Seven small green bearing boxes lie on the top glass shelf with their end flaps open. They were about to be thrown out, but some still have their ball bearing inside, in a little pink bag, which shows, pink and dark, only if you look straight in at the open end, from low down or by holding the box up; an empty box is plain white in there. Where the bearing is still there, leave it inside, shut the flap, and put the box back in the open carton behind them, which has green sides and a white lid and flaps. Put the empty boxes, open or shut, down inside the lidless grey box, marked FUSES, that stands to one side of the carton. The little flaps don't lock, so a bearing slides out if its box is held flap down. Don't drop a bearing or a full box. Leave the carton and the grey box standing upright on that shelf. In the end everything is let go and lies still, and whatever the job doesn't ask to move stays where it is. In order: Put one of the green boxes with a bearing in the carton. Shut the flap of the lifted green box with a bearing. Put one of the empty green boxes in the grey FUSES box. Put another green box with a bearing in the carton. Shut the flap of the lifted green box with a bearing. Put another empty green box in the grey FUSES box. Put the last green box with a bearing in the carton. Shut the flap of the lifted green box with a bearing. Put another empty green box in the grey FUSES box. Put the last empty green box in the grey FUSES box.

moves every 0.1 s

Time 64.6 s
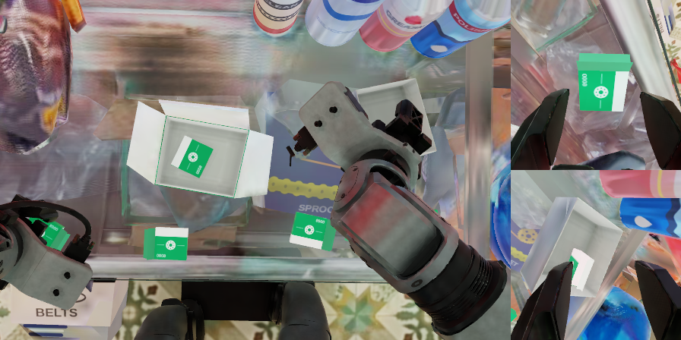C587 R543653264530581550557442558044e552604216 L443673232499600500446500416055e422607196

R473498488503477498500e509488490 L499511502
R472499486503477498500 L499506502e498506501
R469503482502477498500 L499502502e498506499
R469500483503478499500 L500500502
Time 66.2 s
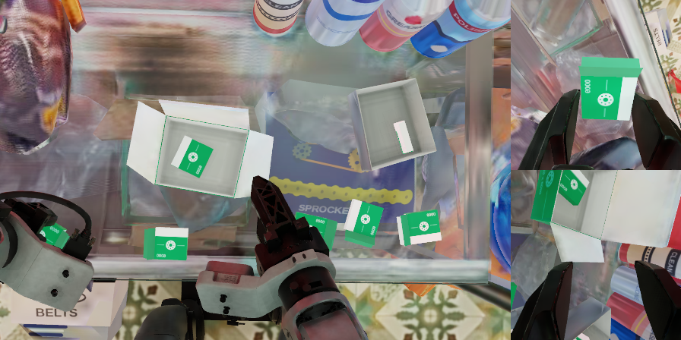C587 R507648246469569566486429569044e557598210 L449661233507600496449501414038e423606196

R483498491503485502500 L533476502493493487490
R483500491503484502500 L538480502493492486490
R485501492502485502500 L538484503494492487490
R483501491502483502500 L538486504494491484490
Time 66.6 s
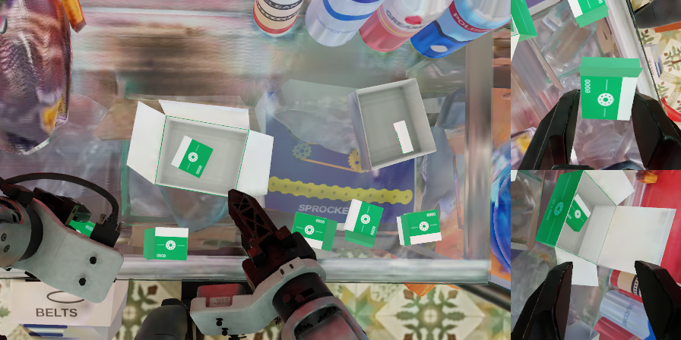C587 R501648243456566561476426563044e559599209 L461655233521597488456499410038e426603201

R481501489503480502500 L539489504493490482490
R486502492502486502500 L527492503495493486490
R486502492502485502500 L522493503496494488490
R485502491502482502500 L521494503496494488490
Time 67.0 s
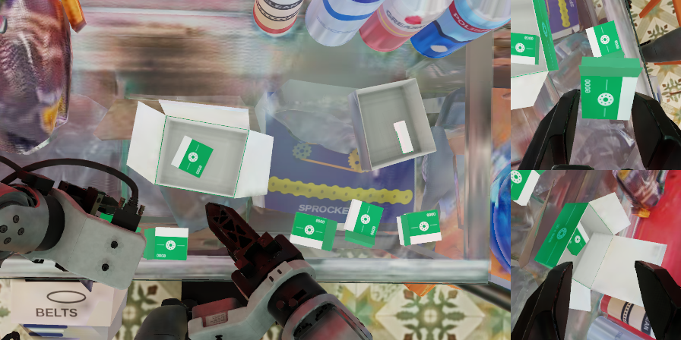C587 R496647240443563553467423555044e562600207 L470654234536592484463499407038e428603204

R484501490503478503500 L519495502497494489490
R484501490503477503500 L515495503498496491490
R485502490502477504500 L508495502500498495490
R487502490502477504500 L505495502500499497490
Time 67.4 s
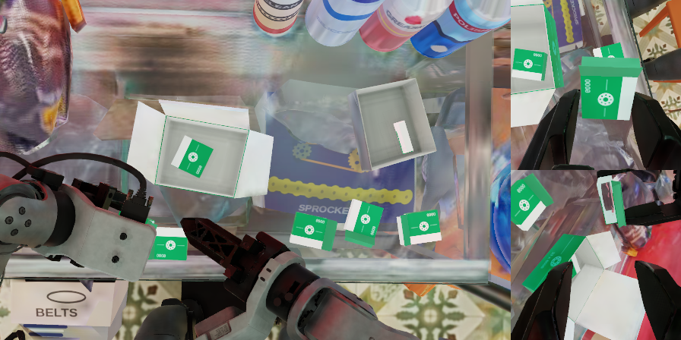C587 R490647237428558538458420542044e565602206 L474654234543589483466499406038e429604205

R492502493501485502500 L503495502
R493501494501485502500 L502495502
R493501494500484503500 L502495502
R494502494500486503500 L502495502
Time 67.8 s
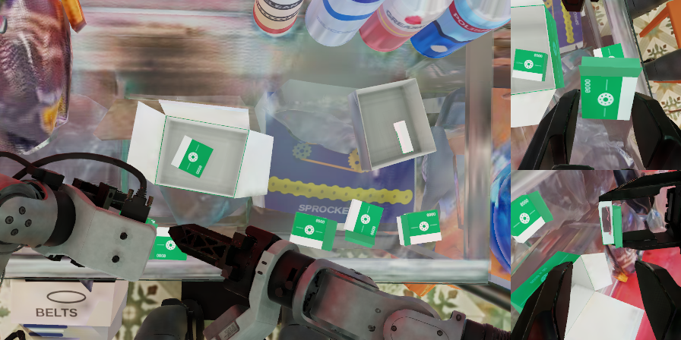C587 R488647236420555525453418532044e565604206 L474654234544588483466499406038e429604205

R494502493500484503500 L502495502
R494501493500481504500 L502495502
R494500494500480504500 L502495502
R495499495500482504500 L502495502
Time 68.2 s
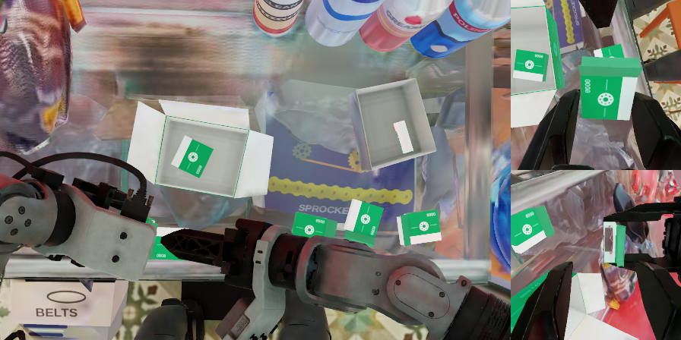C587 R486648234415552508450416521044e563606209 L474653234544588483466499406038e429604205

R496498496500488504500 L502496502
R497497498499492504500 L501498501
R498497498499496503500
R498497498499498502500
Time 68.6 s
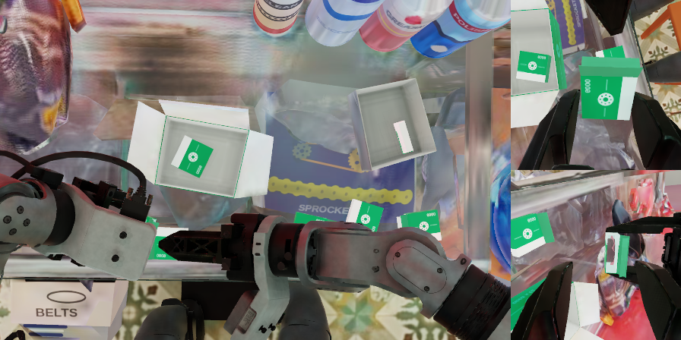C587 R485648233414551500450415516044e562607211 L474653235545588484467500406038e429603205

R498497498
R498497499
R498497499
R498497499
R498497499
R498497499
